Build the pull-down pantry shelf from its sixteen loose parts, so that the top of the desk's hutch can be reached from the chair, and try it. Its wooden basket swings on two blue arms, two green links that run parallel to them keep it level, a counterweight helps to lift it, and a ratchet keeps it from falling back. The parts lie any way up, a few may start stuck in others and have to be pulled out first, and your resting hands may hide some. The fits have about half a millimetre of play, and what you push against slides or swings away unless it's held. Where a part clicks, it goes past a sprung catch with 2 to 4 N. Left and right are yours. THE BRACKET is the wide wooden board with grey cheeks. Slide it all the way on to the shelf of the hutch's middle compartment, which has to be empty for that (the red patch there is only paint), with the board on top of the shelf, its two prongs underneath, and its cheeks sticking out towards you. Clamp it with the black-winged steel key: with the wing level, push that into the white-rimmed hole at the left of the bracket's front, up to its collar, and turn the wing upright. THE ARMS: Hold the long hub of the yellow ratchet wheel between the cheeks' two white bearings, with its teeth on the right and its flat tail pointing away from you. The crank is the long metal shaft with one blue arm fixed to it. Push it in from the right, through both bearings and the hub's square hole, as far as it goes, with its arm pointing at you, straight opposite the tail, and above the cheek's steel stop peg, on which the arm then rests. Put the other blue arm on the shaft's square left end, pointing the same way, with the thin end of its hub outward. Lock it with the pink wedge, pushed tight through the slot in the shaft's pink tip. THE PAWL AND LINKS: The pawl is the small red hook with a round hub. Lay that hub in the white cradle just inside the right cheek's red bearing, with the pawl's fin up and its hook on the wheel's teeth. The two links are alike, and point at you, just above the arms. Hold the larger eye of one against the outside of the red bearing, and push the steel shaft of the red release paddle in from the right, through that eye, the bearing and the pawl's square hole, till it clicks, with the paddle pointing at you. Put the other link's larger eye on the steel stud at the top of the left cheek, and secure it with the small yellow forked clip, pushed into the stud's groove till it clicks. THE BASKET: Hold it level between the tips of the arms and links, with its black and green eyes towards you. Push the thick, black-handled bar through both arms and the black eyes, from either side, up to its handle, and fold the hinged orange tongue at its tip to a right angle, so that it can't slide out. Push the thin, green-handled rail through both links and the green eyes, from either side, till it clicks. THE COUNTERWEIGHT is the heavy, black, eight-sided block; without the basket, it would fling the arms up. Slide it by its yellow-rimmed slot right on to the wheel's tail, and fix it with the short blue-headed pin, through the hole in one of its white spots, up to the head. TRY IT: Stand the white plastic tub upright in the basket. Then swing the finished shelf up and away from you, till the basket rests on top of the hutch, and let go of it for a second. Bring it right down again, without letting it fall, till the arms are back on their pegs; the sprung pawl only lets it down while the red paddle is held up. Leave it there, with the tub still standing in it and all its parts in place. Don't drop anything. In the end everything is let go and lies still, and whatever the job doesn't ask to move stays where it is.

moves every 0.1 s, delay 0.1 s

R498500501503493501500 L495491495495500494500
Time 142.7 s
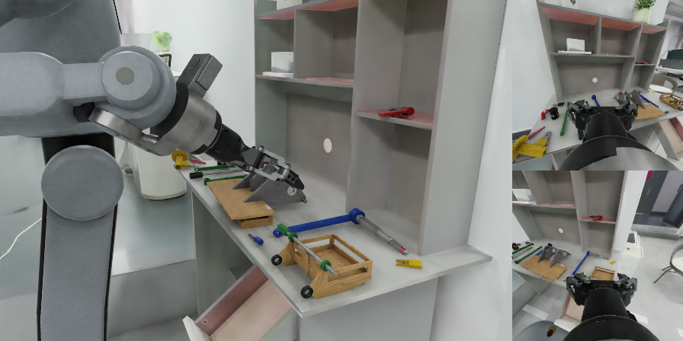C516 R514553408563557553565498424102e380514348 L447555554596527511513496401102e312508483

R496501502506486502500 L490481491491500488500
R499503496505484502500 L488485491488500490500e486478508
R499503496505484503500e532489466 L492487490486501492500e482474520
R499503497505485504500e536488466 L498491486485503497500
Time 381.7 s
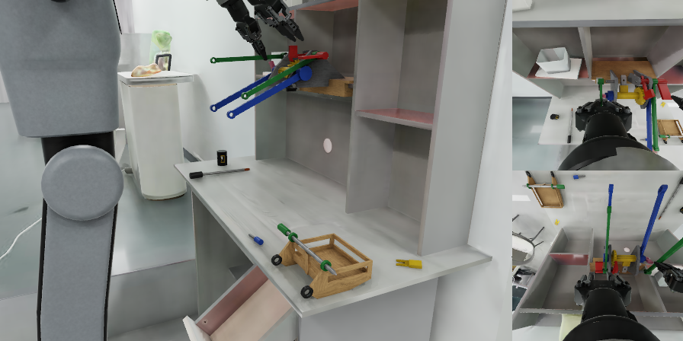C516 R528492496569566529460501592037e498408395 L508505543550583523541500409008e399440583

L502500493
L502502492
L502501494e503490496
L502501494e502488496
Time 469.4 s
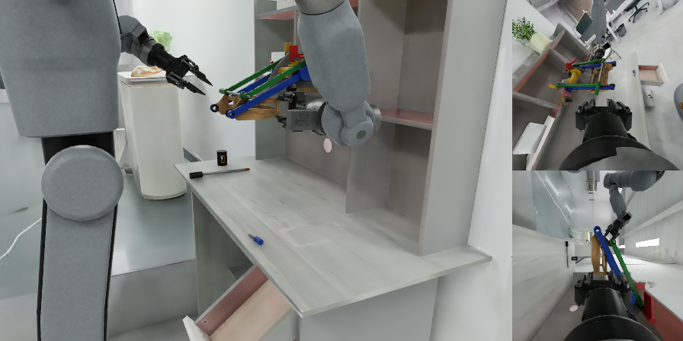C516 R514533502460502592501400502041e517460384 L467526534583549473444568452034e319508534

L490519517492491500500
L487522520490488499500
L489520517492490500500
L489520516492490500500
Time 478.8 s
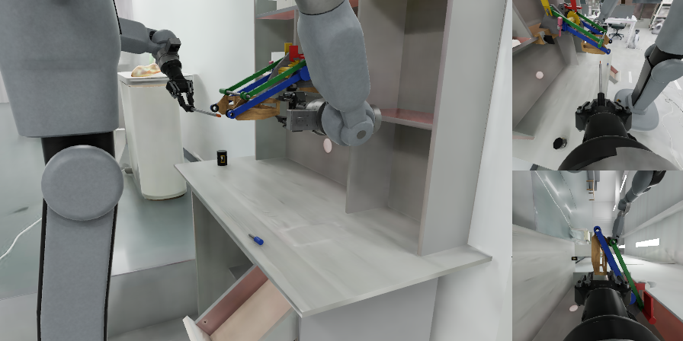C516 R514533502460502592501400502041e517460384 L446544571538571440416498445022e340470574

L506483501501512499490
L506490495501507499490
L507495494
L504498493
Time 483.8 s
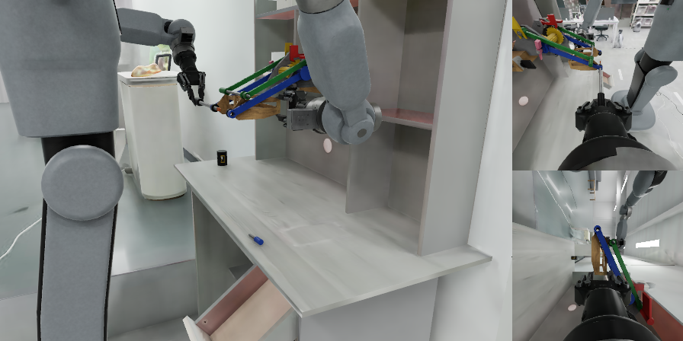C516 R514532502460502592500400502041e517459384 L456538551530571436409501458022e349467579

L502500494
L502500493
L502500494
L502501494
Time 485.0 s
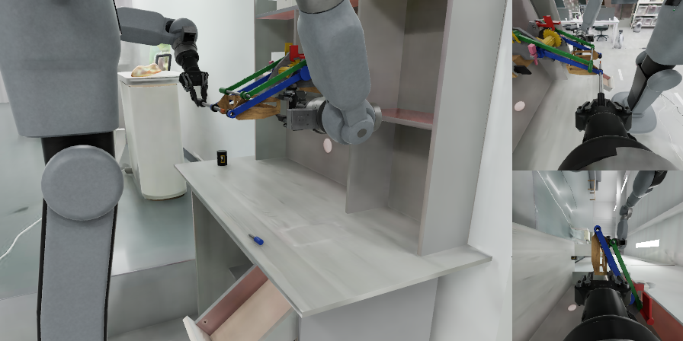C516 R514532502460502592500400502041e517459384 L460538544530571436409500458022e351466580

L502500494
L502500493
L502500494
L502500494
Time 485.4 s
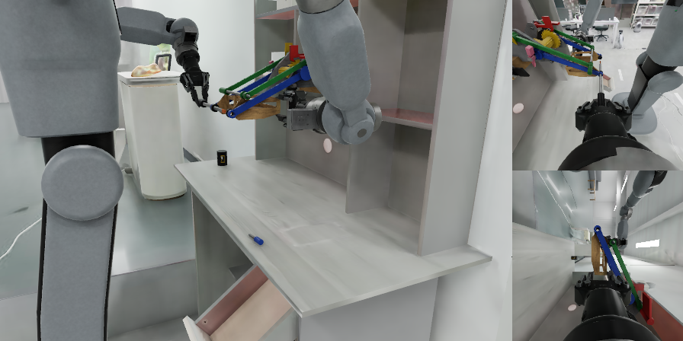C516 R514532502460502592500400502041e517459384 L461538541530571436409501458022e351466580

L502500493
L502500494
L502501494
L502501493
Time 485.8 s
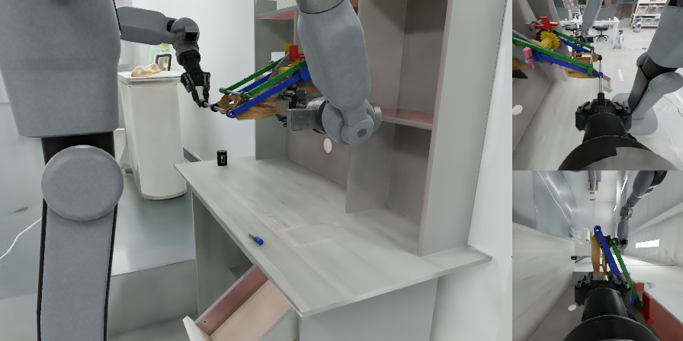C516 R514532502460502592500400502041e517459384 L462538539530571436409501458022e352466581

L502500494
L502500494
L502500493
L502501494
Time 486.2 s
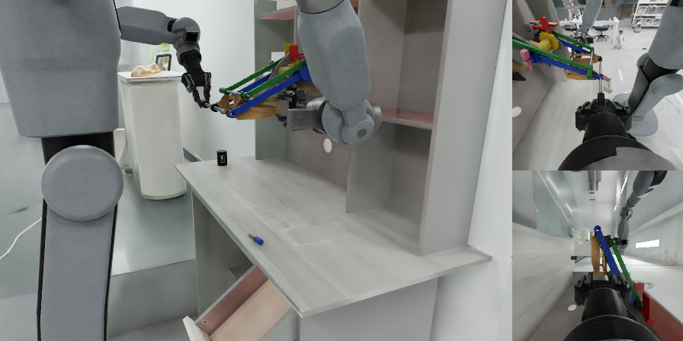C516 R514532502460502592500400502041e517459384 L463538536530571436409500458022e353466581

L501501497
hold
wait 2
L501500497
L502500495
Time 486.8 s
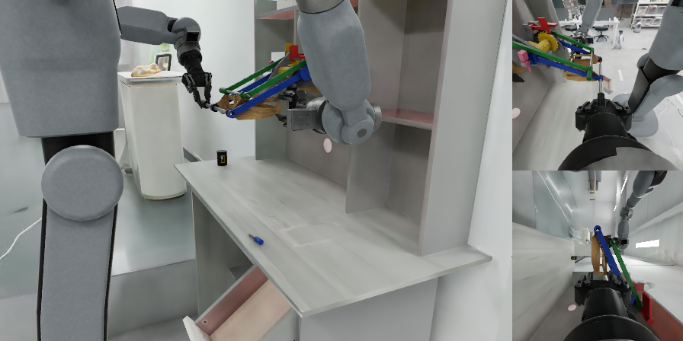C516 R514532502460502592500400502041e517459384 L463538535530571436409500458022e354465581

L502500493
L502500493
L502500493
L502500494
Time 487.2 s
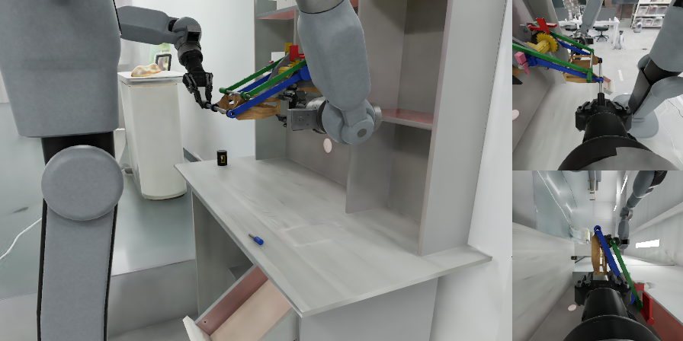C516 R514532502460502592500400502041e517459384 L465538533530571436409500458022e355465582

L502500494
L503500493
L503500493
L502500494
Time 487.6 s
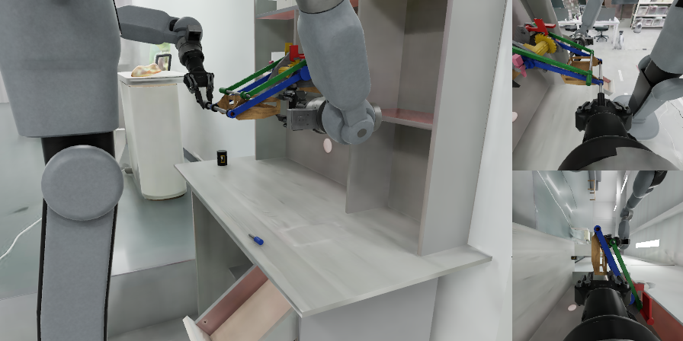C516 R514532502460502592500400502041e517459384 L466538530530571436409500458022e356465582

L502500494
L503500493
L503500493499501500490
L502500493
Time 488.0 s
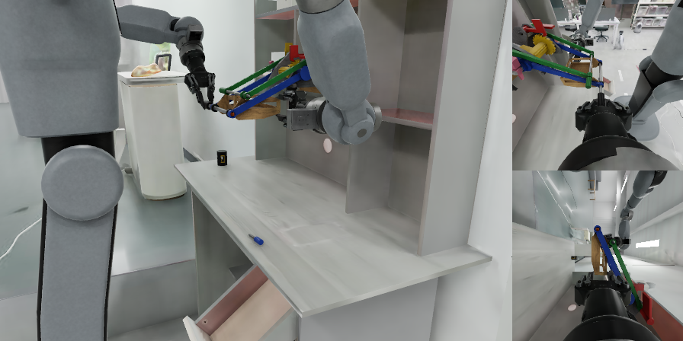C516 R514532502460502592500400502041e517459384 L467538528529571436409500458022e357464583

L502499494
L503499493
L503499492
L503499492
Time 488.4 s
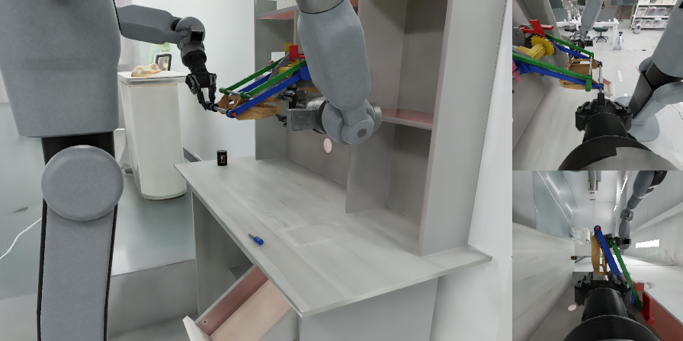C516 R514532502460502592500400502041e517459384 L468538526529570435409500459022e359464583

L502499493
L502499493
L503499492
L502499494
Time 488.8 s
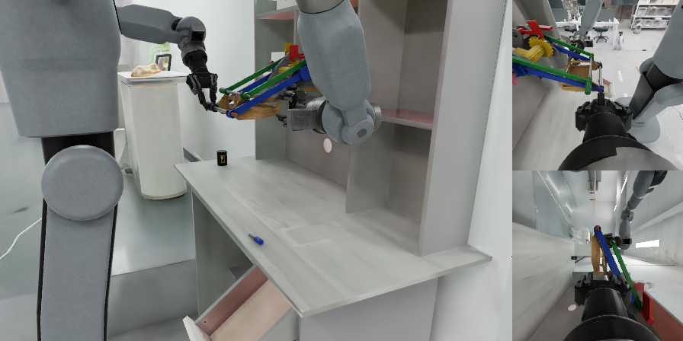C516 R514532502460502592500400502041e517459384 L469538523529571435409500459022e361463584

L502499495
L502499494
L502499494
L502499495
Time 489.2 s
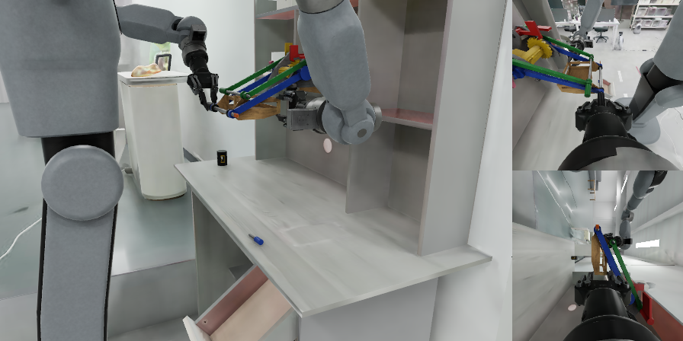C516 R514532502460502592500400502041e517459384 L470538522529571435409500459022e362463584

L501499496
L500499497
L500499498
L500499498
L500499498
L500499498
L500499498
L500499498
R500500500500500500514 L500499498
R500500500500500500510 L500499498
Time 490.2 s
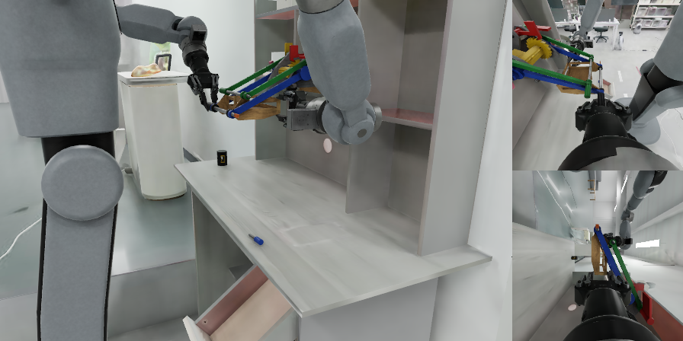C516 R514532502460502592500400502041e517459384 L470538521529571435409499459022e362463584

R499500500500500500508 L500499498
R497502499
R497502499
R497503499
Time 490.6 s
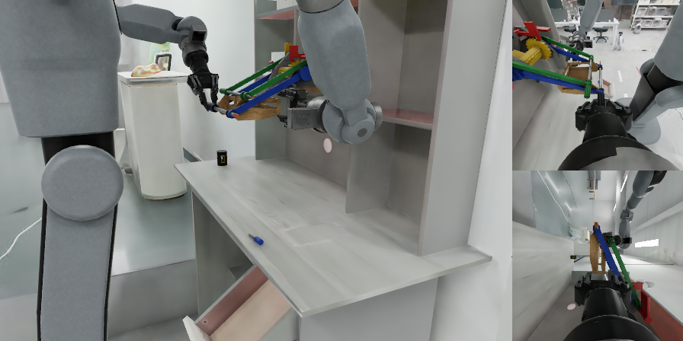C516 R514532503460501592500400501050e517459384 L470538521529570435409500459022e362463584

R497503499
R498503499
R498503499
R497503499
R498503499
R498503499
R498502499
R498502499
R498503499
R498503499
R498503499
R498503499
R498502499
R498502499
R498502499
R498502499
R498502500
R498502500
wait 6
R505500488
R511500476
R515499471
R514498474500502501500
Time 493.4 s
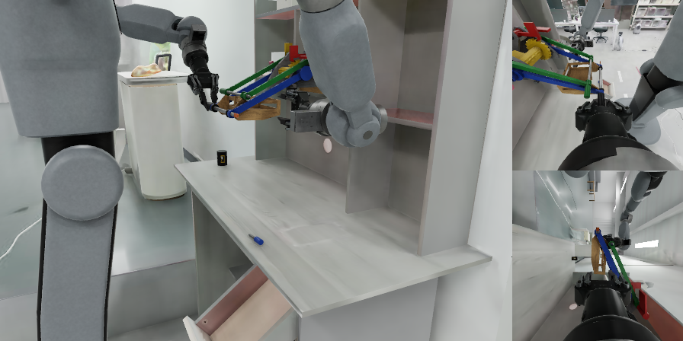C516 R516532497459501591500400501050e516459381 L470538521529570435409500459022e362463584

R506497480500505506460
R499498485501508509460
R490498490501509513462
R486498492501510515480
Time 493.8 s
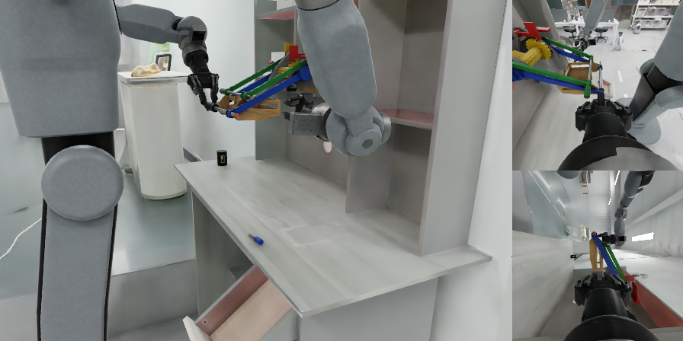C516 R517531489468497595510400500013e514459373 L470538521529570435409500459022e362463584

R483499493501510516495
R483499493501511516500
R483499493501511516500
R483499493501510516500
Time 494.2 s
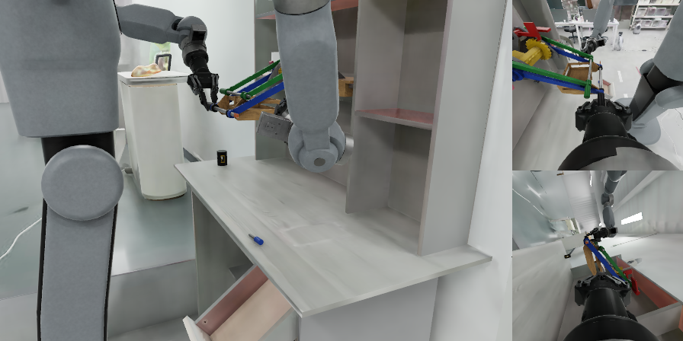C516 R511530487487490599534406494000e511461365 L470538521529570435409500459022e362463584

R483499493501510516500
R483498493501511516500
R483499493502511516500
R483499494502510516500
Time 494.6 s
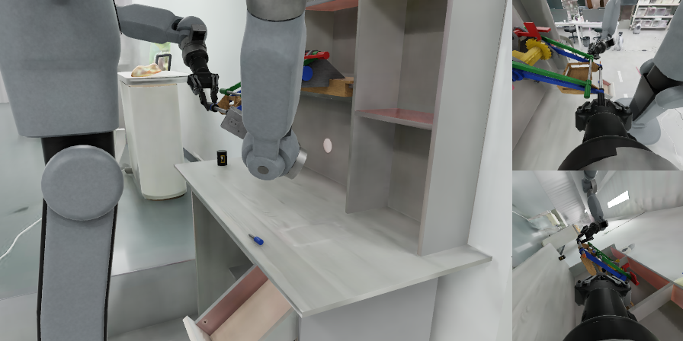C516 R506530484506487599553416486000e508464358 L470538521529570435409500459022e362463584

R484499493501511516500
R484497493501511516500e490513483
R483497493502510516500e490515485
R484497494502511516500
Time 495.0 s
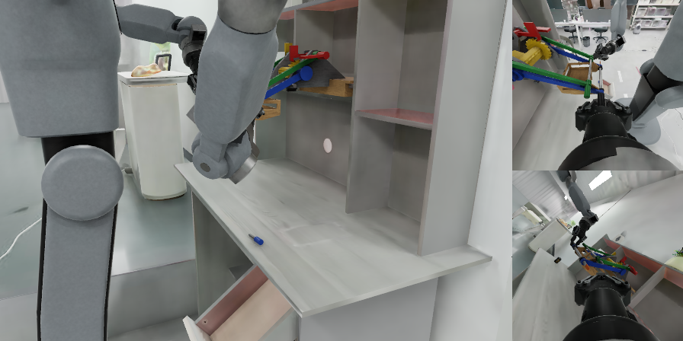C516 R500530482522489597566428477000e505468354 L470538521529570435409500459022e362463584

R484497495502511516500
R483496495502511516500
R485497494502511515500
R484497495502510515500e491522492
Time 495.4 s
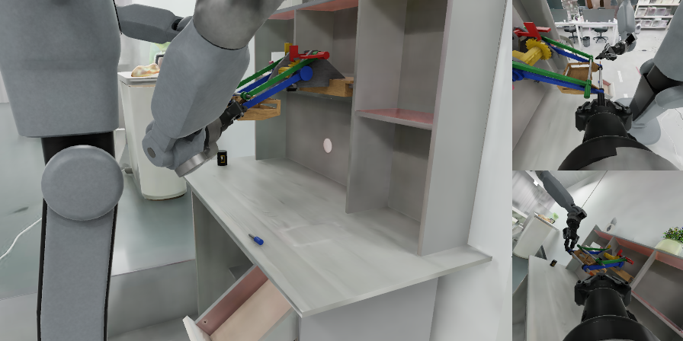C516 R495529479541494591575445463000e503474352 L470538521529570435409500459022e362463584

R490498498501505509500e490516490
R494497500501505508500
R497498501501508510500
R496497505501505507500
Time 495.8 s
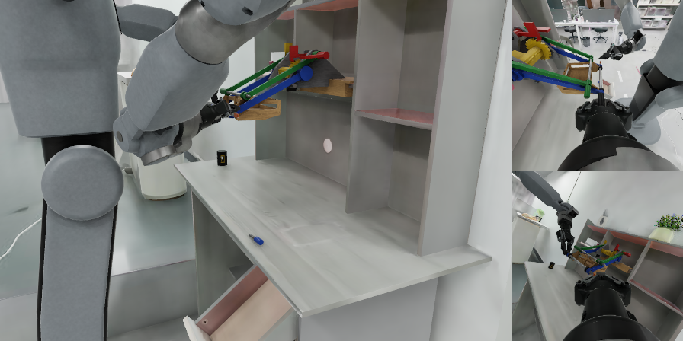C516 R491529478552502586578459453000e501482350 L470538521529570435409500459022e362463584

R500498507e494511495
R504499506e492509491
R506500504501501501500
R506500505
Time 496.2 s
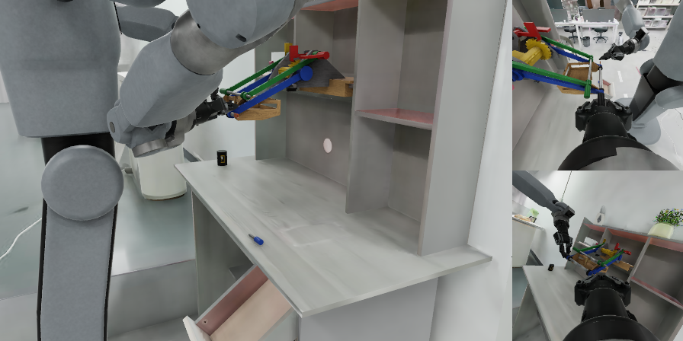C516 R491529481553503585579462452000e500485351 L470538521529570435409500459022e362463584

R505499505
R504499504
R503499502e496505496
R502499501e495505495
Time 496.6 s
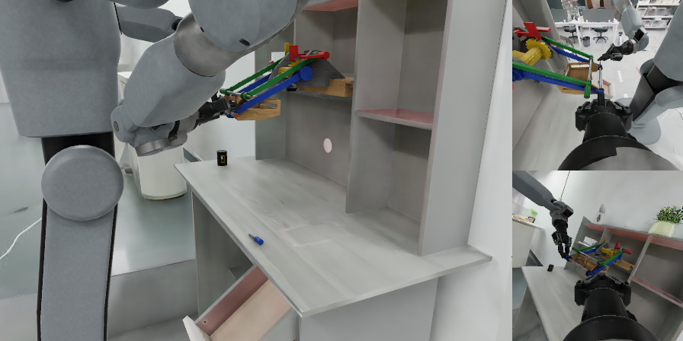C516 R492529482552502585580462453000e501486351 L470538521529570435409500459022e362463584

R503501499
R502500499
R502500499
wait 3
R502502500
R501505500
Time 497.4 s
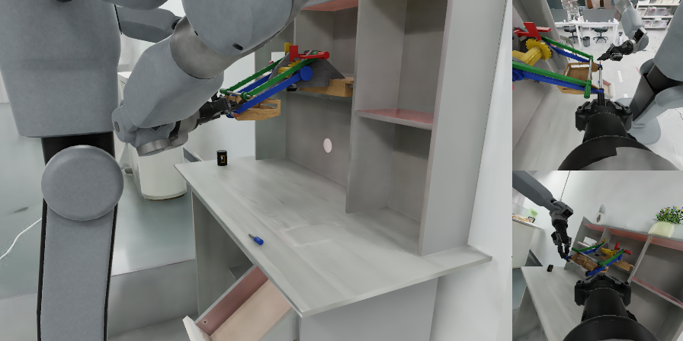C516 R492529482553502585579462452000e500487350 L470538521529570435409500459022e362463584

R500506500
R501504500
R501504499e494506495
R501505499e493507494
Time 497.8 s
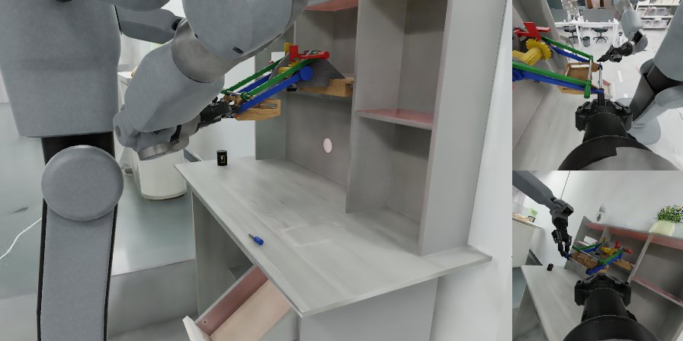C516 R492531482552502585579462452000e499488350 L470538521529570435409500459022e362463584

R502507497
R502505498
R502506498
R501507498
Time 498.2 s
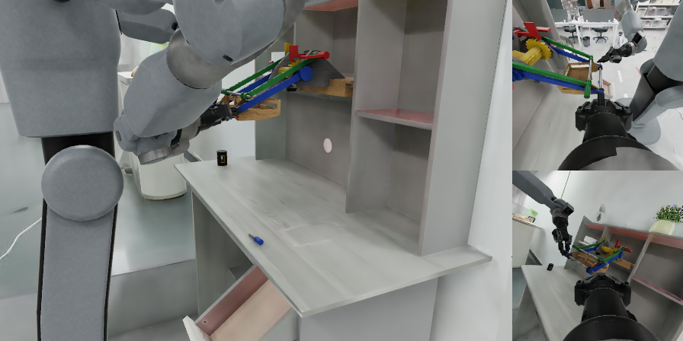C516 R492532482552502585579462452000e498489349 L470538521529570435409500459022e362463584

R501508498
R500509500
R499509501e496509499
R499508501e495509498
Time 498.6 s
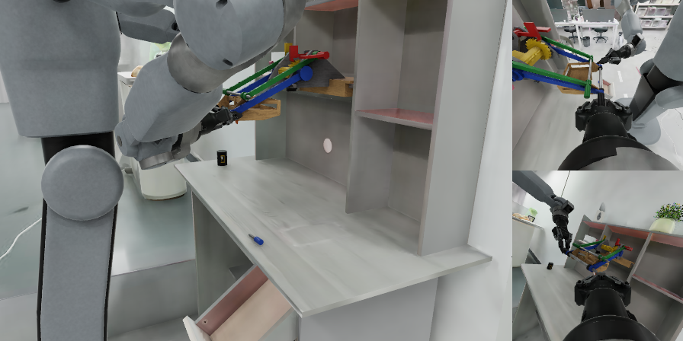C516 R493535482553502585579462452000e498490350 L470538521529570435409500459022e362463584

R500507501
R499507502
R498506503
R498504504
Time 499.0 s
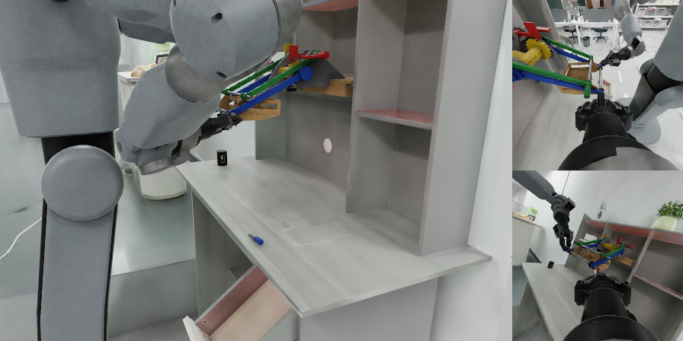C516 R493538482553502585579462452000e497493350 L470538521529570435409500459022e362463584

R497503506
R496502506e497510502
R496501504e496508499
R496500503
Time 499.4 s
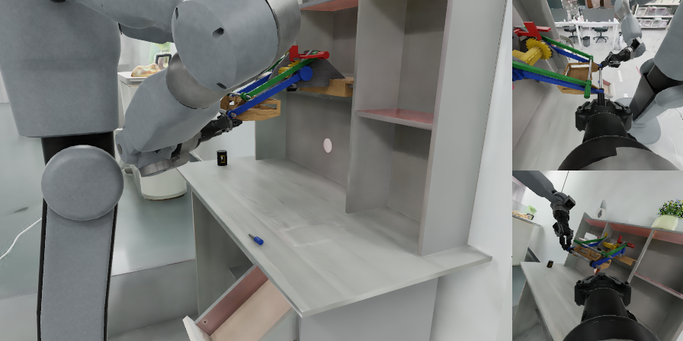C516 R493539483554502584578462451000e497495351 L470538521529571435409500459022e362463584

R496500503
R496500503
R496500503
R496500503
R496499503
R496499503
R497500500 L500499499500500500514
R498499498 L500499499500500500510
R499499496 L500499499500500500508
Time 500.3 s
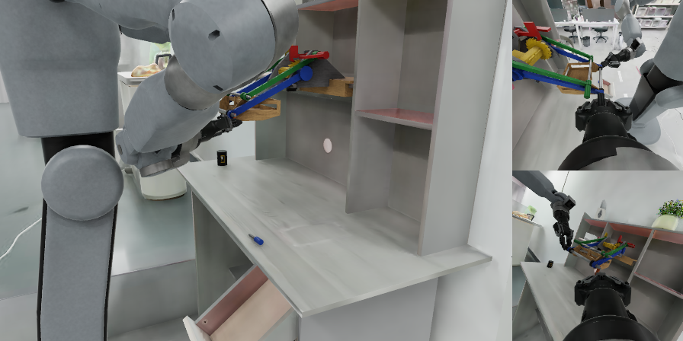C516 R492539483553502585579462452000e496496350 L470538520529570435409500459026e362463584

R502499494
R503500494 L501501502
R502499496 L501501502
R501499498
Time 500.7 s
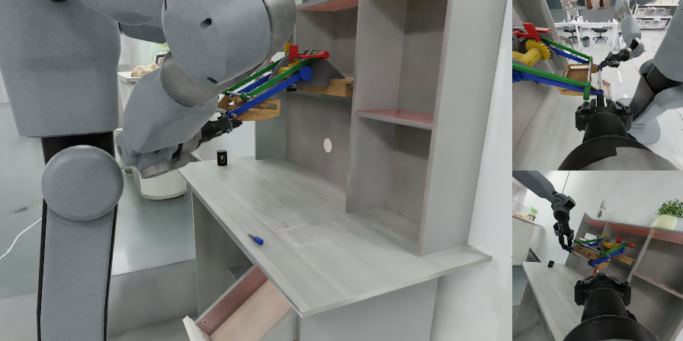C516 R493539481553502585579462452000e495494348 L470538520529570435409500459031e362463584

hold
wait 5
R498500491 L496491508
R496500482 L493482516
R496501478 L494480523500498500500
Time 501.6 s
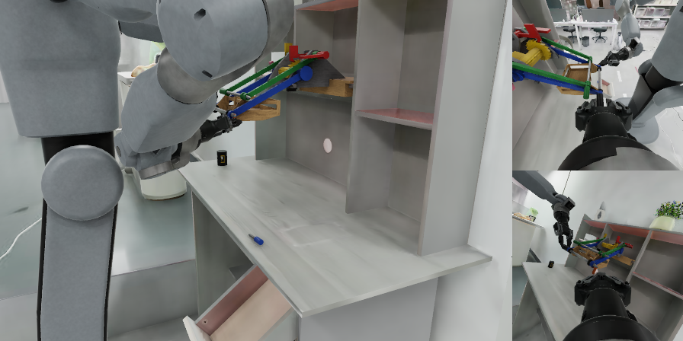C516 R492538479552502585579462452000e494492346 L468536522528571435409499460031e361463584

R496501478 L494483524500498502500
R497502487 L497494529501497506518
R499502495 L501504534503495509518
L502506524502496507512
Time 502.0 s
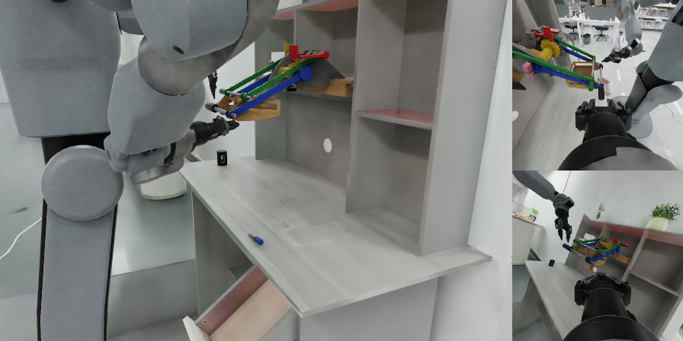C516 R491538472553502585579462452000e490488340 L466532535525574438411492455046e359463583

L503508523502496507500
L502514529503495510500
L503515532504495510500
L502517531504495510500
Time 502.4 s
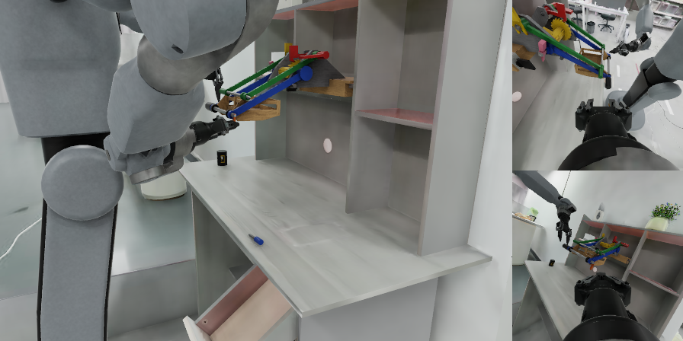C516 R491538472553502585579462452000e490488340 L467536544520579442414485450048e364462585

L501518532505494510500
L500519532505494511500
L500520531505495510500
L499521531506495509500
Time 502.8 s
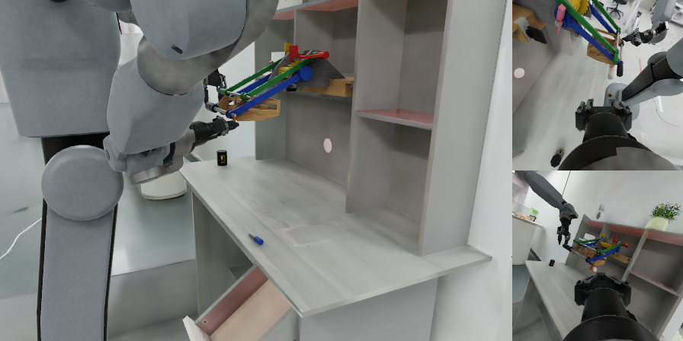C516 R491538472553502585579462452000e490488340 L467544558511586450422476442048e373458586

L497522531506495509500e521487501
L498513518504497506500e515487500
L499512520505498505500
L499518525507497507500
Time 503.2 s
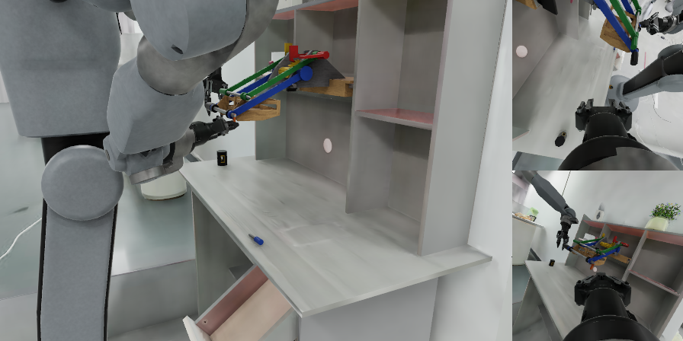C516 R491538472553502585579462452000e490488340 L466550567505590456427474437048e380455587

L498522530508496508500
L498514519504497505500
L498514519505497505500e517489498
L498519525508497506500e523487497
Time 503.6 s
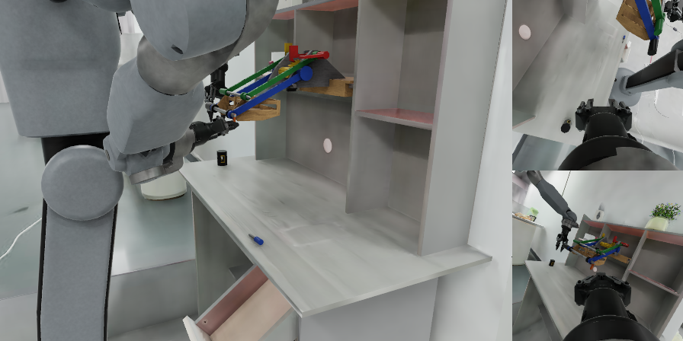C516 R491538472553502585579462452000e490488340 L466557577499593465432473432048e387453587

L498521531509497507500
L498513520505498504500
L499514520506498504500
L500518526509498505500e523493496
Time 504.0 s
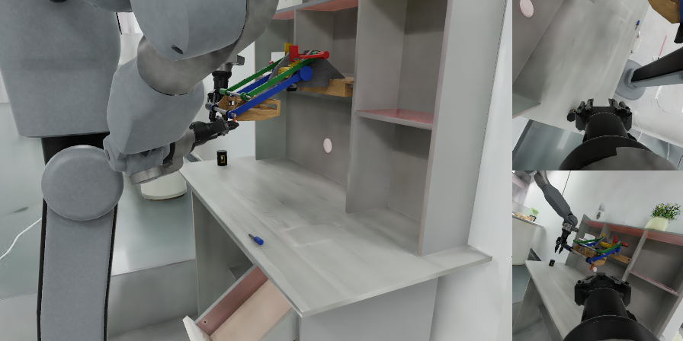C516 R491538472553502585579462452000e490488340 L466563586493596474436476427048e395450586

L499522529510498506500e528493494
L498513519506498503500
L499513519507498503500
L500519526510498504500
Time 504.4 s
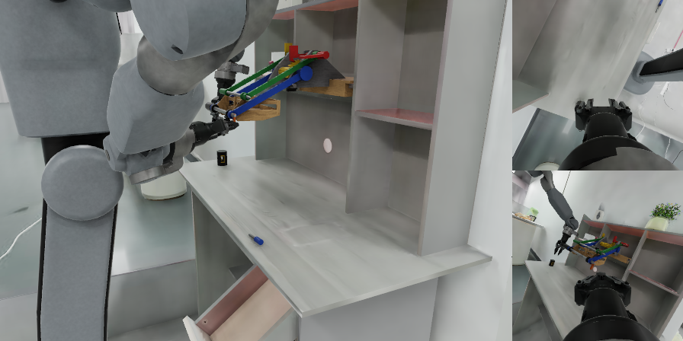C516 R491538472553502585579462452000e490488340 L466570596488598486440481423048e404449584

L501522529511498504500
L499513519506499502500e518499495
L499514518506499502500e518498494
L501517525510499502500
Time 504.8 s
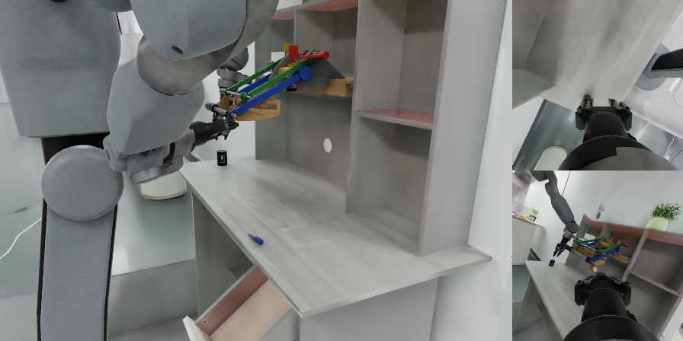C516 R491538472553502585579462452000e490488340 L466577606484599498442488419048e411450583

L500519523509499503500
L498514517506499502500
L499512513505499501500
L498513509503500501500e512502496
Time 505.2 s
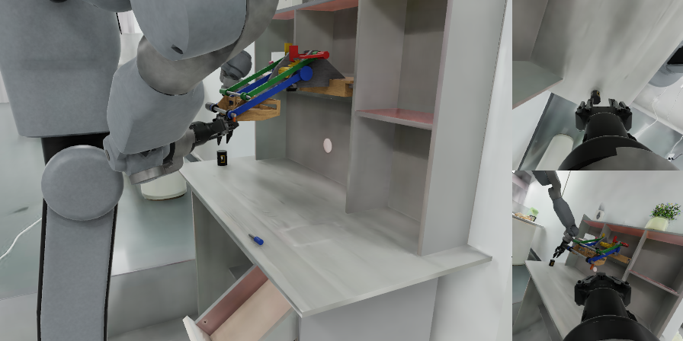C516 R491538472553502585579462452000e490488340 L467583614481598509443496418048e417452581

L499513505502500500500e513501495
L498509508
L497508505502500501500
L498507503
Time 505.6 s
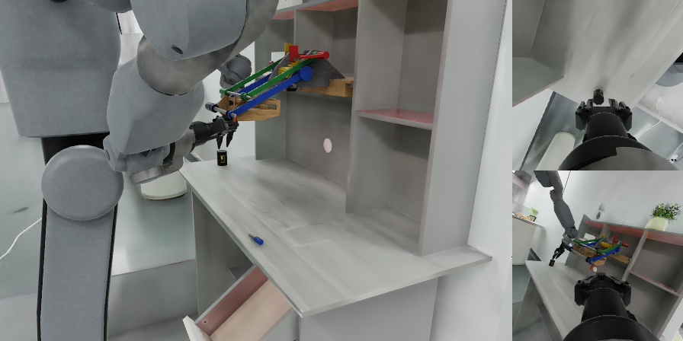C516 R491538472553502585579462452000e490488340 L466587617481597512443499418048e421453580

L499506502
L499506504501499500500e509499496
L500506503e511498495
L499504503
